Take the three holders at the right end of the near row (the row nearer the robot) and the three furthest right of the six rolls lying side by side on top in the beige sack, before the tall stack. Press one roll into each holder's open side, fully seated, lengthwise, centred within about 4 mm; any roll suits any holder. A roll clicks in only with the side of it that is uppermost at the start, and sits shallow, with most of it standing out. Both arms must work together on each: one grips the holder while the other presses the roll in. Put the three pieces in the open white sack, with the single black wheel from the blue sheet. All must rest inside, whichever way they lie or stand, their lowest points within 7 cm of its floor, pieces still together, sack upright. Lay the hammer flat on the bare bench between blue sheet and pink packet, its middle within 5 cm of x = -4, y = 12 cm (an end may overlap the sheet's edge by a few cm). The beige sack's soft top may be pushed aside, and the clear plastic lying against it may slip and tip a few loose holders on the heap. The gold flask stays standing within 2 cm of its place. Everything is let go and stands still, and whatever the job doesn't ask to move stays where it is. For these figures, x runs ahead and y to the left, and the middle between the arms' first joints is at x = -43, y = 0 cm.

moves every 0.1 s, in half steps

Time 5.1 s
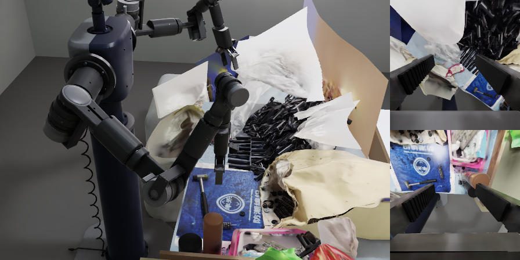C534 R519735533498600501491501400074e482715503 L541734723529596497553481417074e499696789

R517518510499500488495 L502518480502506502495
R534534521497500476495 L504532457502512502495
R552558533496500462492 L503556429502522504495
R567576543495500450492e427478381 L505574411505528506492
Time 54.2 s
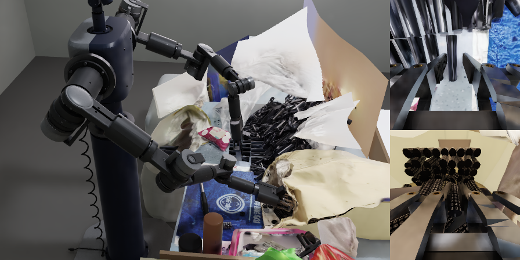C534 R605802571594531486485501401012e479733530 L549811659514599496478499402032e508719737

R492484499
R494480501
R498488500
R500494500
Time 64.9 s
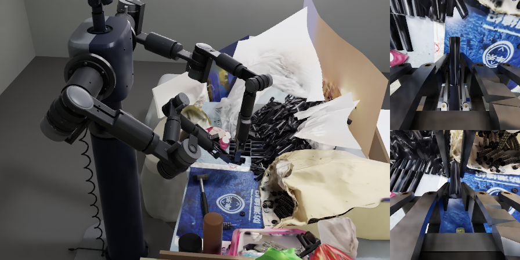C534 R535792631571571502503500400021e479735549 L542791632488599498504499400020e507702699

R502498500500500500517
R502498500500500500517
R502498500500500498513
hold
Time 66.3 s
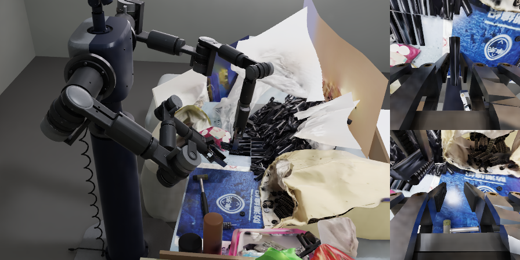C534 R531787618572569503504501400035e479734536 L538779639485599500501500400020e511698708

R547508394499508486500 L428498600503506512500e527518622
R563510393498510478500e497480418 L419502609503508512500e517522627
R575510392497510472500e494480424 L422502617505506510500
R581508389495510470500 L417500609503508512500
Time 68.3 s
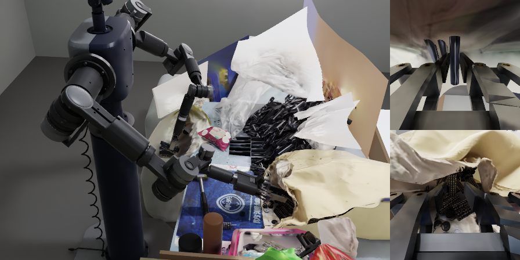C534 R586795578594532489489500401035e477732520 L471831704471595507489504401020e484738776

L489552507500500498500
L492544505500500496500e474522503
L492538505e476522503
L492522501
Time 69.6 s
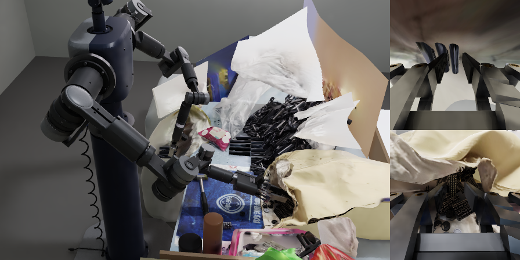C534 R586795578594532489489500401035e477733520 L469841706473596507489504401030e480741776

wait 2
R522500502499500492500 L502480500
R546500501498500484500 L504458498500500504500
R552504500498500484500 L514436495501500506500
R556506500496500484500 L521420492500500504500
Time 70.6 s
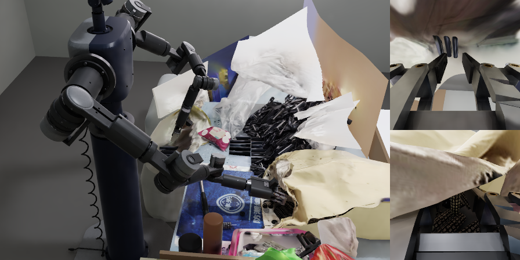C534 R602795578598519490490500401035e477735532 L474816704467594509489505401030e488734775

R516498498 L510482497e499504494
L502496496
hold
hold
R500498500500500498495
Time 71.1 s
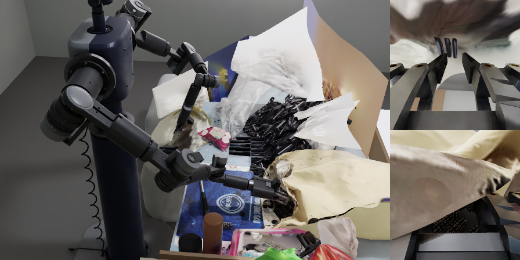C534 R603795578598518490489500401035e478735533 L475814704467594508489505401030e488734775

R500500500500500498495
R500502500500500500495
R500500500500500500495
R500498500500500500495
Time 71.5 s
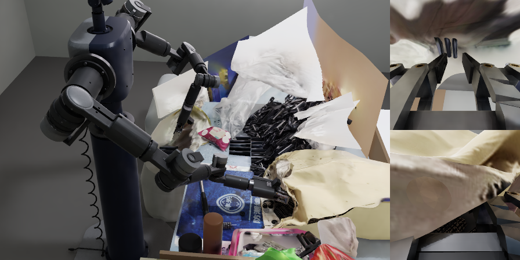C534 R604795578598518490489500401029e478735534 L475814704467594508489505401030e488734775

R500500500500500500495
R500500500500500500495
R500500500500500500495
R500500500500500500495
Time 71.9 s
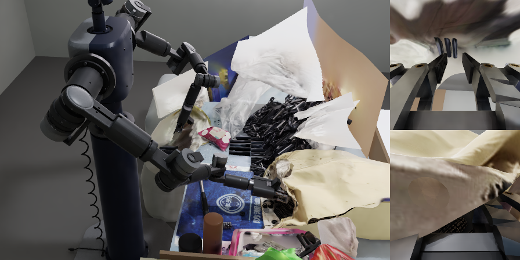C534 R604794578598518490490500401022e478735534 L475814704467594508489505401030e488734775

R500500500500500500495
R500500500500500500495
R500500500500500500495
R500500500500500500495
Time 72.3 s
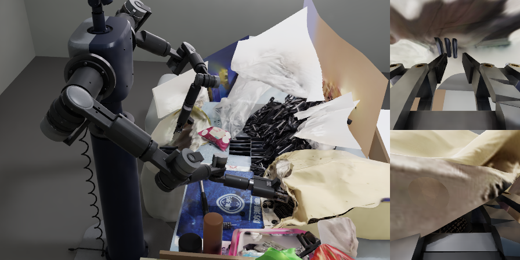C534 R604794578598518490490500401019e478735533 L475814704467594508489505401030e488734775

R499500492500500498495
R498498484500500498509
R504498481499500494500
R512498485499500490500
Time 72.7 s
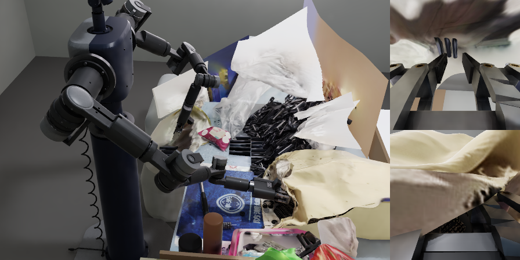C534 R605793575598514490489501401019e477736534 L475814704467594508489505401030e488734775

R517504492499500490500
R522504498499500488500
R522506502499502492500
R521510504500502496500
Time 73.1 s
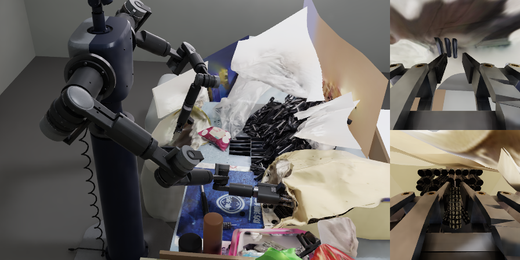C534 R610794574599507489489501401019e477737542 L475814704467594508489505401030e488734775

R520506502
R520508500
R512504501
R502500504
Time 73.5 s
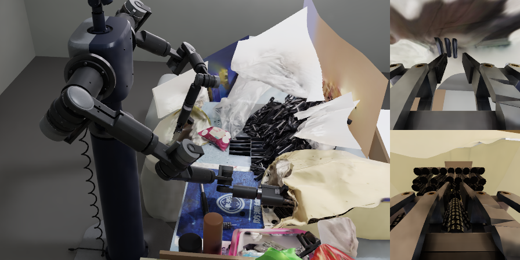C534 R613796574599506489489501401019e477737549 L475814704467594508489505401030e488734775

hold
hold
hold
R478504502500500502490
R458510504501500506490
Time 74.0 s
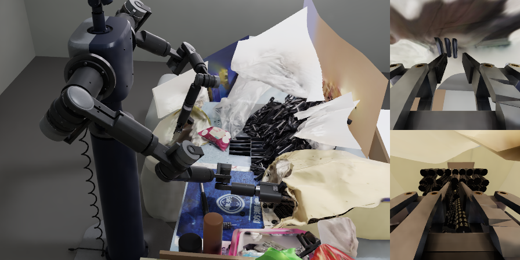C534 R610795577599507490490501401011e477737546 L475814704467594508489505401030e488734775

R450512505501498508492
R445514494501500510500
R444512500501500512500
R442510504501498514500
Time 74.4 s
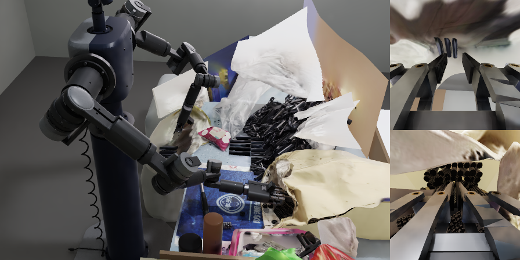C534 R598798577598515490490501401005e475739533 L475814704467594508489505401030e488734775

R456512501501498514500
R470516497501500512500
R484520500503500508500
R498524498503500506500
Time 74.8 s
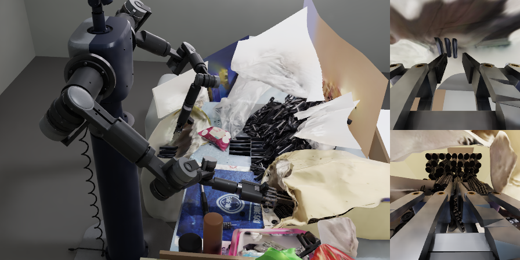C534 R592802577597523491490501400005e474738527 L475814704467594508489505401030e488734775

R500516498
hold
hold
hold
R510500495
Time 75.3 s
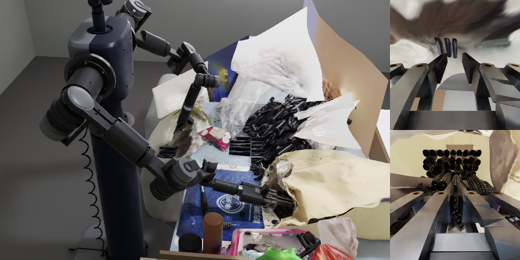C534 R593803576597524490490501401005e474738527 L475814704467594508489505401030e488734775

R521500490
R523500492
R524498495
R522498500
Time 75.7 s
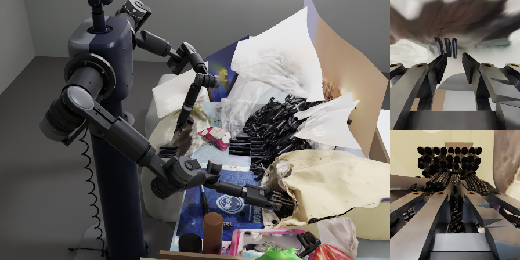C534 R597804574596525490489501401005e475738528 L475814704467594508489505401030e488734775

R522498500
R522498500
R520498500
R494494503
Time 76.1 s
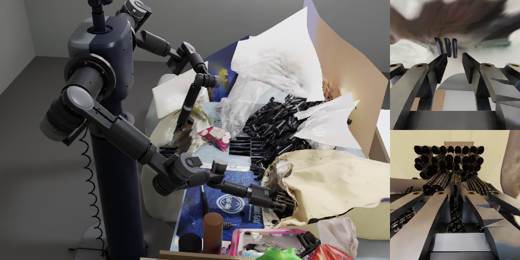C534 R600804575596525490489501401005e476737530 L475814704467594508489505401030e488734775

R470490505500500502500
R458486504501500508500
R452480507501500508500
R464478506501500506500
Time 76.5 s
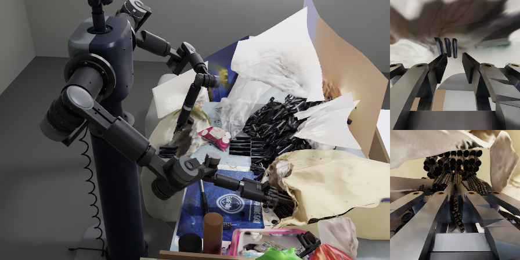C534 R592801577595529490489501401005e476735524 L475814704467594508489505401030e488734775

R471482507501498506500
R486488501
R498496498
hold
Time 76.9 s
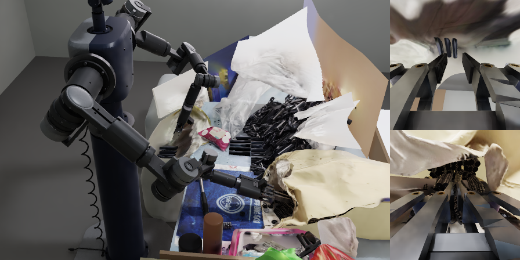C534 R589799578595531491490501400005e476734521 L475814704467594508489505401030e488734775

hold
hold
R479494506501496506539
R457490511499492512539
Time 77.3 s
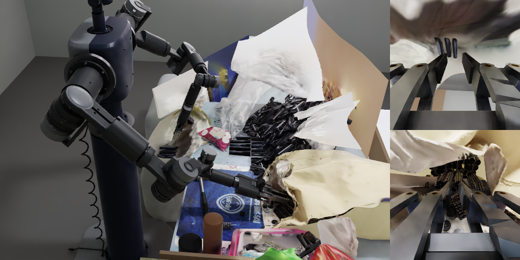C534 R586798579594534493492501400024e476732518 L475814704467594508489505401030e488734775

R429482518500484518528
R409476518500480522510
R402474522497472524500
R402478524493466525500
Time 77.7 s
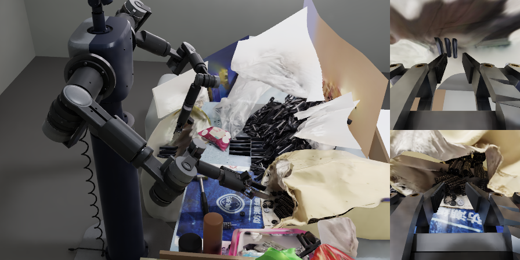C534 R566795584586551508510498401041e477721504 L475814704467594508489505401030e488734775

R406480528487458526500
R415486529481450526500
R421486529477442527500
R427488530472434525500
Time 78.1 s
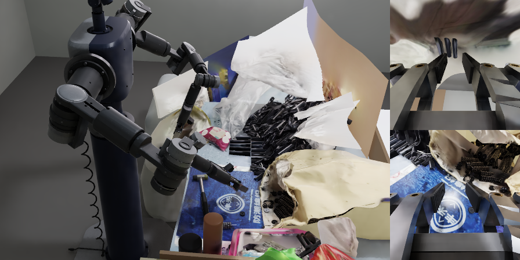C534 R547795592567569528546491412041e479703494 L475814704467594508489505401030e488734775

R429488534473434527500
R433490529470436525500
R431488535470432525500e540366574
R427492536470432525500e529424569
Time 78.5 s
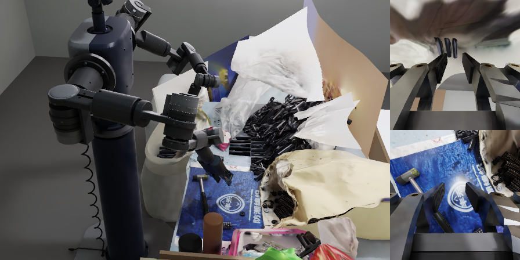C534 R527795600529588537588491454041e488673503 L475814704467594508489505401030e488734775

R420492543471428529500e527478566
R409496550469424533500e530516577
R417500549475432531500e531532585
R432504545480448524500
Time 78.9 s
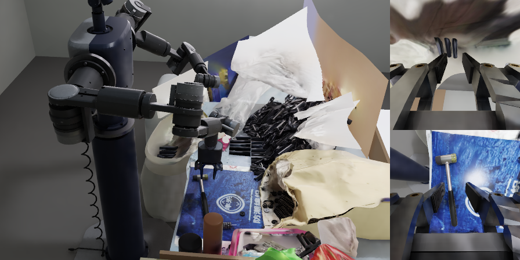C534 R510795607494597523600506502041e493673517 L475814704467594508489505401030e488734775

R465518528489474513500
R490530515498494502500
R496522502
R496508500e500514496
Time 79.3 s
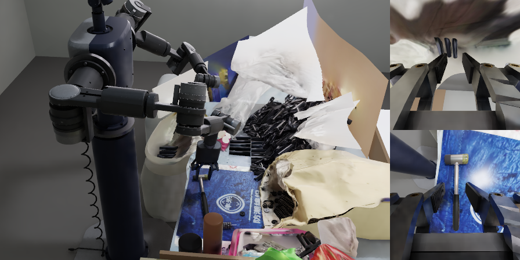C534 R507799609489597519599509509041e495677524 L475814704467594508489505401030e488734775

Re500510496
R496500504
hold
hold
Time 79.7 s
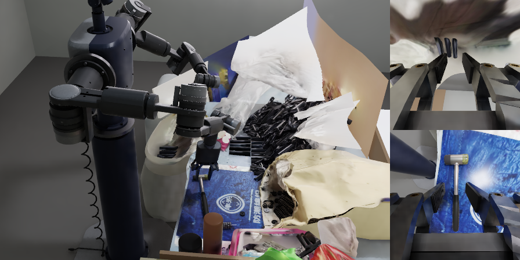C534 R507799610489597520599509509041e495679524 L475814704467594508489505401030e488734775

R502526502500500500492
R502550504500500500492
R497550506500500502487
R493540507500500502493
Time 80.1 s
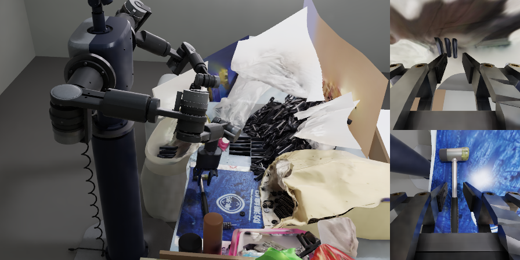C534 R507807610489597520599510509029e495684525 L475814704467594508489505401030e488734775

R495534507
R495532507
R494518505e498524500
R496506502e498514496
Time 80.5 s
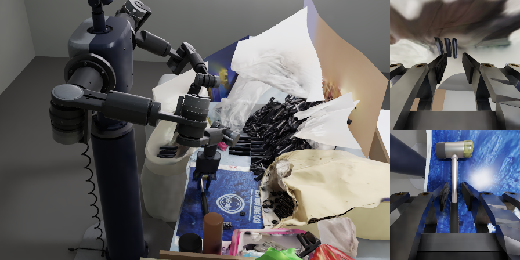C534 R507813611489597520599509509027e495689526 L475814704467594508489505401030e488734775

hold
hold
hold
R498500500500500500495
R500500500500500500495
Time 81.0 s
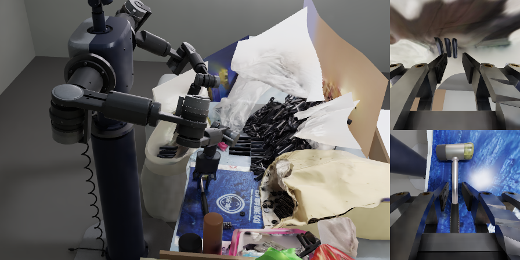C534 R506813612489597520599510509025e495689526 L475814704467594508489505401030e488734775

R500502500500500500494
R500502500500500500494
R498502500500500500495
R500502500500500500494
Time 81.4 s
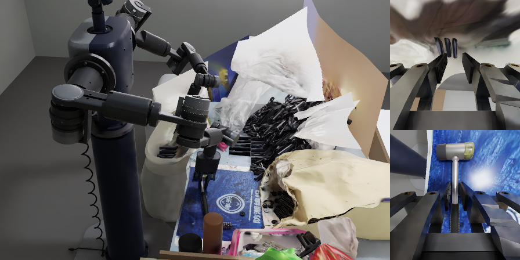C534 R506813612489597520599510509017e495689526 L475814704467594508489505401030e488734775

R500500500500500500494
R500500500500500500494
R500500500500500500495
R500500500500500500495
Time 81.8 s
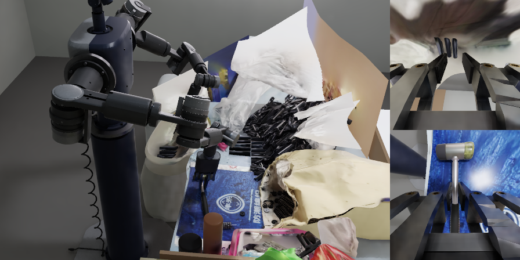C534 R506813612489597520599510509013e495689526 L475814704467594508489505401030e488734775

R500500500500500500495
R500476502500500500494
R500450504
R510440515500512500490
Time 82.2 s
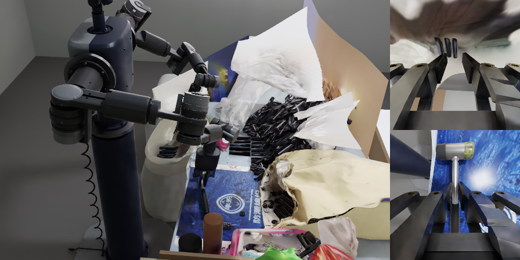C534 R506807612489597520599510507012e495686526 L475814704467594508489505401030e488734775

R515438527500522502490
R525460548502544504490
R535484567502568504490e503510528
R534492573503572506490e504518538
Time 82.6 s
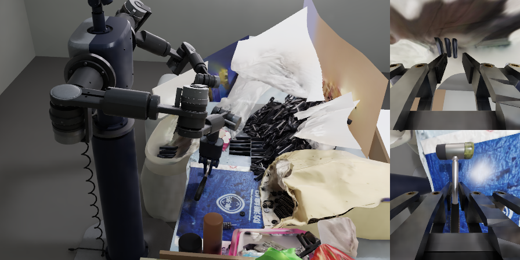C534 R513800622495597524593513466012e496683531 L475814704467594508489505401030e488734775

R530494575505572508490
R532496571503570506490
R531496569502572504490
R531498565506572503490e501516546
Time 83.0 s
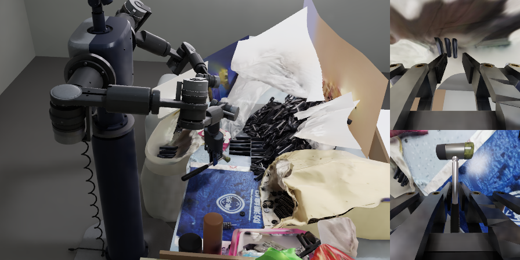C534 R521799637505596527559519421012e497683542 L475814704467594508489505401030e488734775

R531500561506570501490e498524542
R527502562508572503490
R529500561508570501490
R524506554506560501490
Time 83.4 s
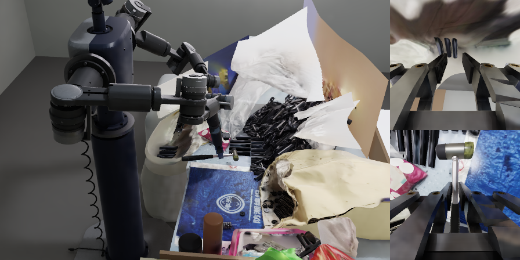C534 R528799648518595526507525403012e496687553 L475814704467594508489505401030e488734775

R518512552504550502490e488542558
R511528547502528502490e485564546
R501546544502510502490
R497546532
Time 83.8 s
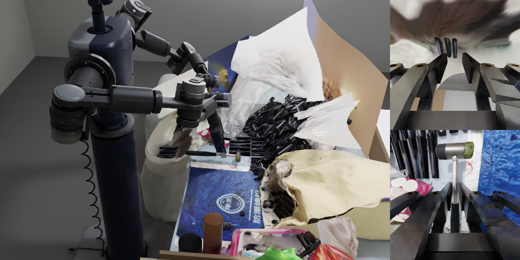C534 R532806656523595523488526404012e494696563 L475814704467594508489505401030e488734775

R497540524
R496530515e487548507
R496524504e489548495
R493514507
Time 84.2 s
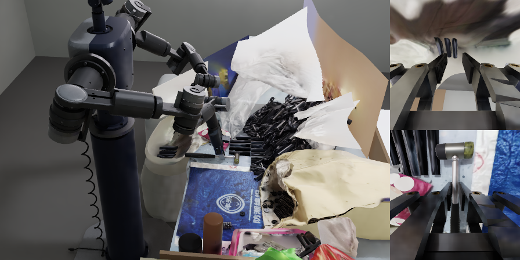C534 R531811660523595523490526404012e491703566 L475814704467594508489505401030e488734775

R496504500
hold
hold
R502502500500500500526 L500500500500500500540
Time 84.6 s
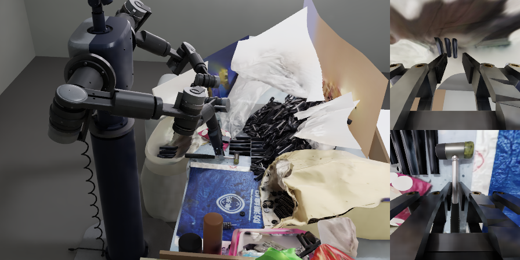C534 R531812660523595523489526404013e491704566 L475814704467594508489505401036e488734775

R502502500500500500526 L500500500500500500540
R500502500500500500522 L500500500500500500532
R500502500500500500507e495522492 L500500500500500500514
R493480495e500514482 L506474499500500500505
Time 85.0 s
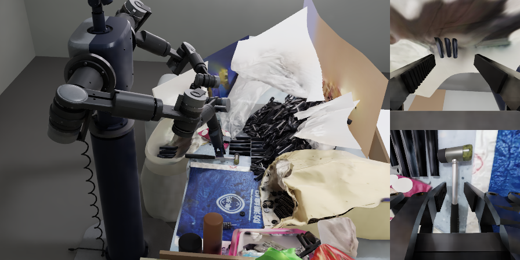C534 R531811659523595523489526404035e491705565 L475814704467594508489505401072e489734774

R485460492 L512448497
R490446485 L529420487
R494438479 L542402481500500496500e534472476
R500428464492500499500e511472473 L572408458497500486500e544470459
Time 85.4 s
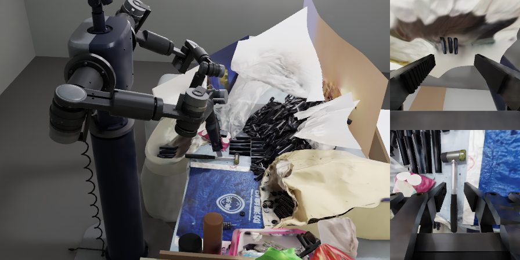C534 R528800655522595521489524404036e493700559 L481797701468594509489506401072e495729771

R505420449486500499500e512468477 L592422434492500483500
R504412439486500501500 L598434423492504481500
R508406425482500502500 L602444415492506477500
R513416414484500500500 L592458402491512473500
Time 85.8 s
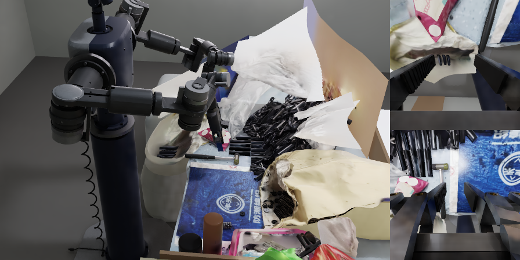C534 R528782640521597509489512401036e496691552 L501784685483598504487502401072e505721758

R514428404488500497500e508464439 L585468392489518469500
R514448386492500497500e505484411 L576482381486524467500
R513468378496500498500 L567492376486528465500
R514478366496502498500 L563496373486528465500
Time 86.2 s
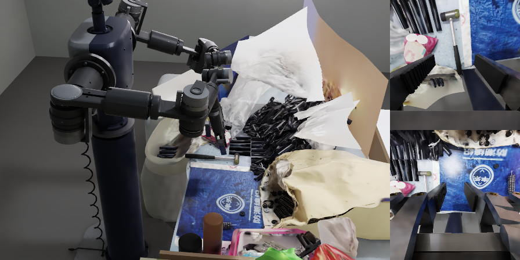C534 R529772617522597504490506401036e496685534 L518781660508599494469497405072e510715742

R514482362 L561496373486530465500
R513484360496502498500 L555500372484532465500
R515484356e465500381 L546504368480532466500
R513482360496502496500e455504382 L536512367476536466500
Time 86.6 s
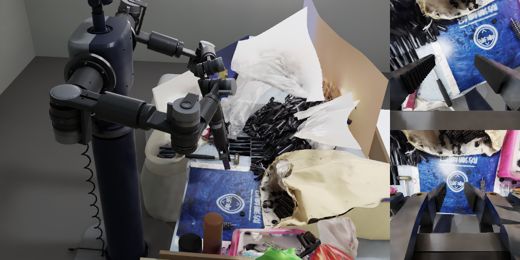C534 R531768589523597501490503401036e490682509 L532781631532591475446496416072e510714731

R511484358 L526518369475538469500
R511484358498502498500 L516524368471540469500
R513484356 L510528368471544469500
R509486374498504498500 L507536379473540471500
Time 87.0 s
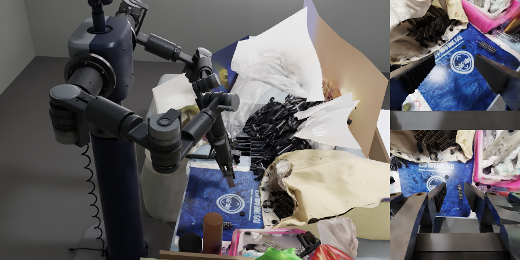C534 R533765560525597499490502400036e479680488 L536784601540573444421496439072e507722728

R508486387496504498500 L508536383471536473500
R507490417 L511552410482524484500
R504494445 L518568442493508495500
R501498474 L516558462
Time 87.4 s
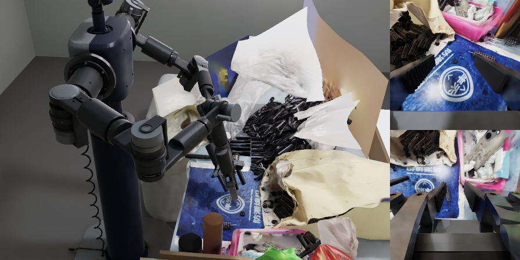C534 R534763545525597497489500401036e471678479 L540795583538561431413499451072e502729723

R501500494 L509544473
L504522485
L498506496
hold
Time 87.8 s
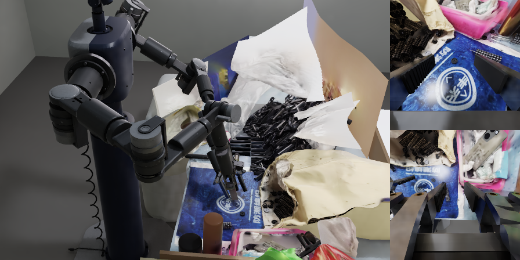C534 R534763545525597497489500401036e470678478 L541799581538561431413499451072e501730718

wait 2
L509516487500500500492
L517532474500500500492
L519538470502500500483
L517538468502500500483
